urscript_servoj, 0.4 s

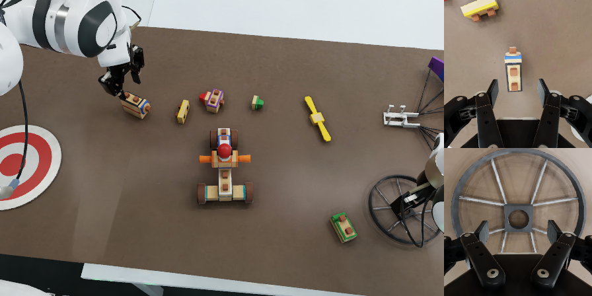R joints 35 -34 -41 -164 -31 134 -5, 338 -409 44, 0 0 -100, 48 -87 0, 76. L joints -10 6 -5 -115 0 120 105, 565 320 123, -2 1 -100, -90 42 2, 60. Camera -7 8 859, 49 6 -87, 10 -99 -1
servoj([0.6191, -0.5904, -0.7103, -2.8558, -0.5463, 2.3337, -0.0790]) # right
rq_move(33) # right
servoj([-0.1745, 0.1032, -0.0910, -2.0044, -0.0009, 2.1029, 1.8273]) # left
rq_move(80) # left

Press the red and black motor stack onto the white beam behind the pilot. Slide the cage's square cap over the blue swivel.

rq_move(32) # right
servoj([-0.1670, 0.1229, -0.0814, -2.0226, 0.0038, 2.1677, 1.7999]) # left
rq_move(81) # left
